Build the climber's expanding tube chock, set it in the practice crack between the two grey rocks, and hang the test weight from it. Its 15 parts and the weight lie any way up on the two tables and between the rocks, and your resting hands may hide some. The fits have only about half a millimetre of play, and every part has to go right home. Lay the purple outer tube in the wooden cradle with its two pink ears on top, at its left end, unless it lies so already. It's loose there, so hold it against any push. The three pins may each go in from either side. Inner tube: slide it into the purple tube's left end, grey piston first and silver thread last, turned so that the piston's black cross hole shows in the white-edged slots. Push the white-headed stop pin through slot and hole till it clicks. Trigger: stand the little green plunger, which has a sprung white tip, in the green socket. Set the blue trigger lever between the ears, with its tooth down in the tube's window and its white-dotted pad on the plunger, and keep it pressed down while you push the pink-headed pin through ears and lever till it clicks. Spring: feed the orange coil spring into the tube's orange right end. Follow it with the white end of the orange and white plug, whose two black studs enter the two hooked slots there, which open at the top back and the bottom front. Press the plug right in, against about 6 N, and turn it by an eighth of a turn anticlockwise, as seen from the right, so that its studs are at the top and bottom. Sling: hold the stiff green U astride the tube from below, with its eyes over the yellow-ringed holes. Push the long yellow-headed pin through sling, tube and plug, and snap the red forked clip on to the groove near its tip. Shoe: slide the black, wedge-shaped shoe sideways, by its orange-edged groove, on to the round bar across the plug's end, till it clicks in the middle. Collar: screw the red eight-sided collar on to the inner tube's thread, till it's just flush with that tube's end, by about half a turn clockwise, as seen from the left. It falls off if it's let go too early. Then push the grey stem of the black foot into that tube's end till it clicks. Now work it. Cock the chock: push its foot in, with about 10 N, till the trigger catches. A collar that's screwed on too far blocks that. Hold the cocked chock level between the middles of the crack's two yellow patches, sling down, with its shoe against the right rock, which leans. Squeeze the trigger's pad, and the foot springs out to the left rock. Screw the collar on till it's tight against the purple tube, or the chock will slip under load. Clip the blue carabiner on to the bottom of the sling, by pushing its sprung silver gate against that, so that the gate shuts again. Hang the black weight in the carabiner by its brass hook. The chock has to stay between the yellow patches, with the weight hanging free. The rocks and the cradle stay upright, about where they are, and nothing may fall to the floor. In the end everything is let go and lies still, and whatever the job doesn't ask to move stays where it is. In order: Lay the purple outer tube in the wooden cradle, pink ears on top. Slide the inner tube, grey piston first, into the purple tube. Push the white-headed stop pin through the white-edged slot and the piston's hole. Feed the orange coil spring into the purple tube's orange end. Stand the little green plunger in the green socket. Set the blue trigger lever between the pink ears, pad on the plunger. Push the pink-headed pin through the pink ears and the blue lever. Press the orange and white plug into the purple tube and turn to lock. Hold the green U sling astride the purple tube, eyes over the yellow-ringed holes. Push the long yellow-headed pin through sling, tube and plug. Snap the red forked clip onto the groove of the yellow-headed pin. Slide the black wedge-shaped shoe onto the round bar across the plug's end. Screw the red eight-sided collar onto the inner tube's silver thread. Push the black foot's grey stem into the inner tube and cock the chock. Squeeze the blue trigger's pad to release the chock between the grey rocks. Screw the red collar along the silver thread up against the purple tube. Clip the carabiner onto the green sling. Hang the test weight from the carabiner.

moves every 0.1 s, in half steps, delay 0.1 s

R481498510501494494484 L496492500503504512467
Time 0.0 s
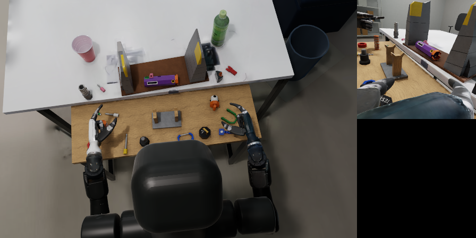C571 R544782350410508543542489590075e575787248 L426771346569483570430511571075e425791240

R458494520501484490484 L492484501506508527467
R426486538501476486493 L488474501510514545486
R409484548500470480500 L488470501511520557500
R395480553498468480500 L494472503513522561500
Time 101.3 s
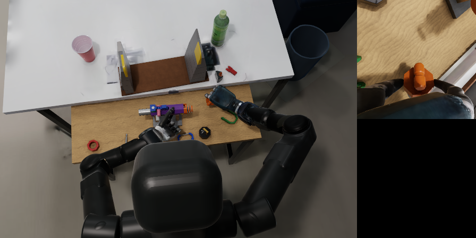C571 R531801373465592517424461553040e594731316 L489790356545499589497600502040e419770292

R506496499474544540490
R508498499474544540490
R506502499472544540490
R502504496472542540490
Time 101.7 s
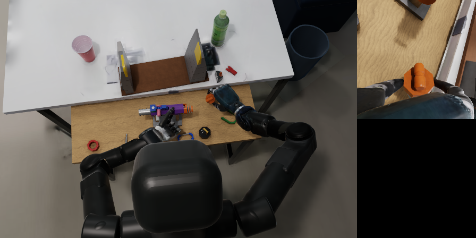C571 R531799374443581515459456580040e597737311 L489790356545499589497600502040e419770292

R504504496472544540490
R507506495470544537490e503522484
R509510493470544537490e501518488
R507506495473542536490
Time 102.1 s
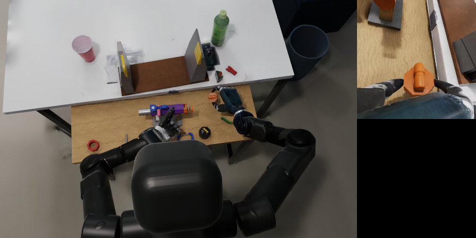C571 R533799375428566521499469595040e598742307 L489790356545499589497600502040e419770292

R507506495473542534490
R507512489471542534490
R507524487478530524490
R505532488487518515490e491506505
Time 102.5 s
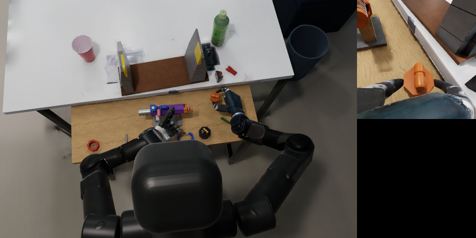C571 R535799375422553533533490594040e598746305 L489790356545499589497600502040e419770292

R505524492493510505490e493494511
R500502504
R497486512
R499492508
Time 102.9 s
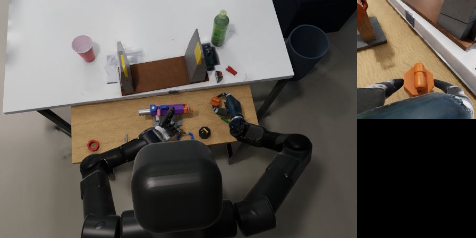C571 R536804372422552535539497592040e597747305 L489790356545499589497600502041e419770292

R499494506
R500494504
R500496504
hold
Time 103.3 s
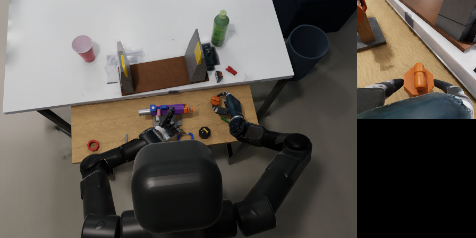C571 R536804373422552535539496592040e597747305 L489790356545499589497600502041e419770292

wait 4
R498506498
R496510498502502498490
R494512497
R494518495500502498490
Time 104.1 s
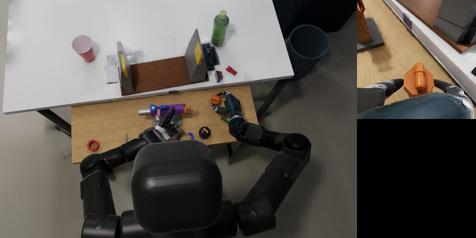C571 R535803374422551537540495592040e596748306 L489790356545499589497600502041e419770292

R499520494500504496490e487500511
R499516494e491496511
R496504498
R498496502
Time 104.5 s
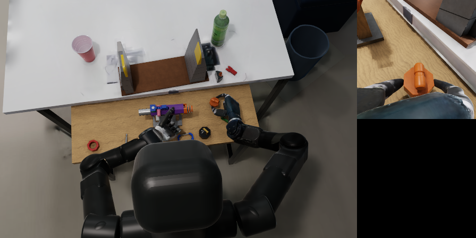C571 R535806373424553538541494591040e594748307 L489790356545499589497600502041e419770292

hold
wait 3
R500502500500500500518
R500502500500500500518
R500500500500500500514
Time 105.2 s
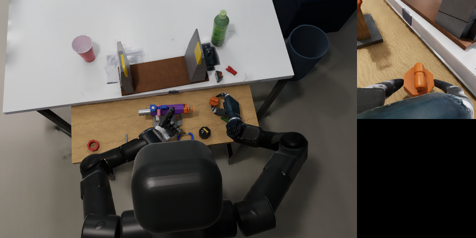C571 R535806373424552538542494591043e594748307 L489790356545499589497600502041e419770292

R500500500500500500505
hold
hold
hold
R498500502
R498498502
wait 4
R508476499502492498509
R516454495505486494509
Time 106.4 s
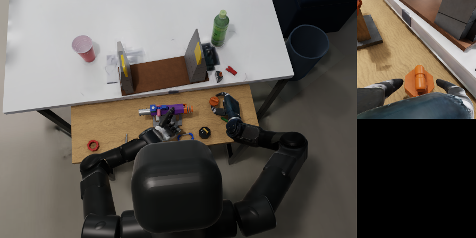C571 R534805373423552538541494591049e595747307 L489790356545499589497600502041e419770292

R514430501513472485506
R505420507520460478500
R495424512524456474500e515410530
R488430517527454472500e503412534
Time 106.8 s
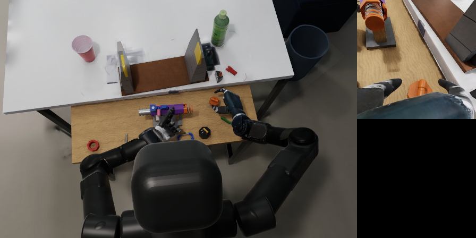C571 R534795372422557525519483597053e599737309 L489790356545499589497600502041e419770292

R482436516527452468500
R480438518529452468500
R487456513527454464500
R489468511526454462500
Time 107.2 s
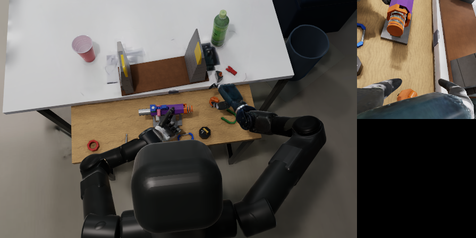C571 R530786372430571509479468592053e599724314 L489790356545499589497600502041e419770292

R489480509526454460500
R489490509526454458500
R495504508524456456500
R497512508522456456500
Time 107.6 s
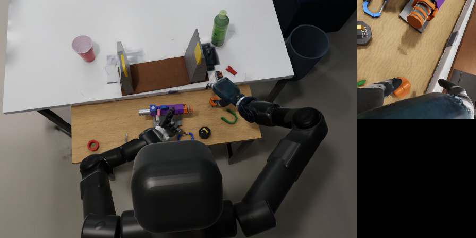C571 R529785372452588504442465574053e595716318 L489790356545499589497600502041e419770292

R505522511520460456500
R509528511518462453500
R513542511516464455500
R515550511514466459500
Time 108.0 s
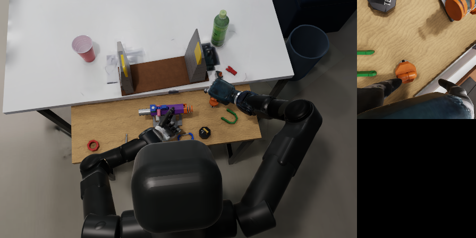C571 R532792373482598507415481550053e589712323 L489790356545499589497600502041e419770292

R515550509509478469500
R512544505504486478500e466510517
R506526501501492490500
R498510498
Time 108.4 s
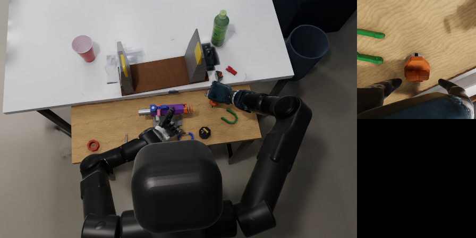C571 R536801374500599510407496537053e583713326 L489790356545499589497600502041e419770292

R496500500
hold
hold
hold
R496510500
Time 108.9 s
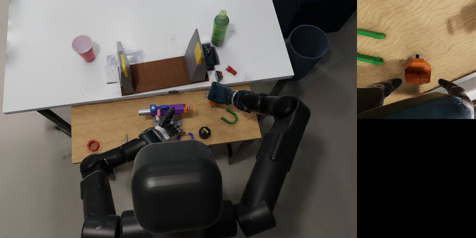C571 R536801374501599510407497536053e582713327 L489790356545499589497600502041e419770292

R494518499
R494516495
R497518494
R498518496
